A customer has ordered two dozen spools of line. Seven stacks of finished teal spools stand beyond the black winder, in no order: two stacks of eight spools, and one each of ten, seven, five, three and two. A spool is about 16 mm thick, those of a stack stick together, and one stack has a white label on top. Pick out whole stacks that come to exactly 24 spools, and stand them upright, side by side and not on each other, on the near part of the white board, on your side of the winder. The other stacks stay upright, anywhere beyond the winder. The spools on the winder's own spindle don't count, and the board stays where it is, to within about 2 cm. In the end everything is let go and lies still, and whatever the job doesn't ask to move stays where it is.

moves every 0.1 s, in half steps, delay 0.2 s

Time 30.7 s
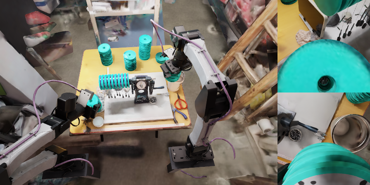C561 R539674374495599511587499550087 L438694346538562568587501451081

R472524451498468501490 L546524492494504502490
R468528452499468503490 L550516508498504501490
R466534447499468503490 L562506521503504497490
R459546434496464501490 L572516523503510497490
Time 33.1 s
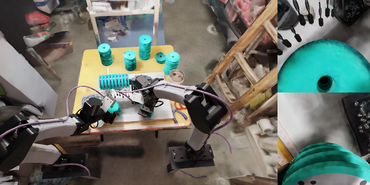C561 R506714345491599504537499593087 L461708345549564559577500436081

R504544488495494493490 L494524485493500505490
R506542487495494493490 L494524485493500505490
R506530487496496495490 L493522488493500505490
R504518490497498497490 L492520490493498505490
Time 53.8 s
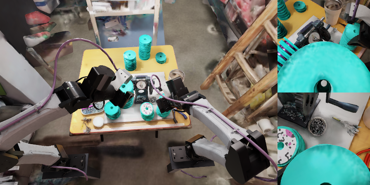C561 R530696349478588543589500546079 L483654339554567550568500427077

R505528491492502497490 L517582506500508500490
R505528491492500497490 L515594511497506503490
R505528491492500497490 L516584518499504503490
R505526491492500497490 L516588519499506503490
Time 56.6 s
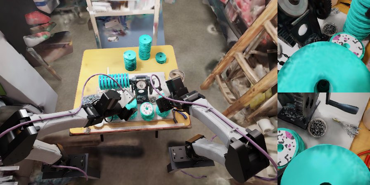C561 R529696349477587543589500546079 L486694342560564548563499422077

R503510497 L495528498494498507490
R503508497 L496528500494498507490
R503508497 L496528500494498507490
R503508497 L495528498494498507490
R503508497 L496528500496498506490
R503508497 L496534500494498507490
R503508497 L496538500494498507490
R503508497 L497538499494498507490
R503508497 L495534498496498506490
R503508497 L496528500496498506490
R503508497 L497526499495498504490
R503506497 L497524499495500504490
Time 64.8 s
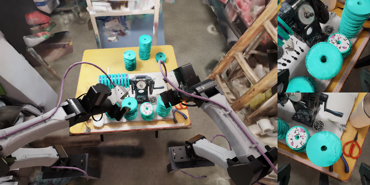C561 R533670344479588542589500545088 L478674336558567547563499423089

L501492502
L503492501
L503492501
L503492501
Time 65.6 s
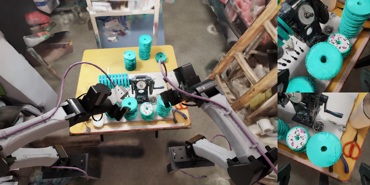C561 R533670344479588543589500545088 L478674336558567547563499423089

L503494501
L503494501
L501494502
L501494502
L501494502
L501496502
done
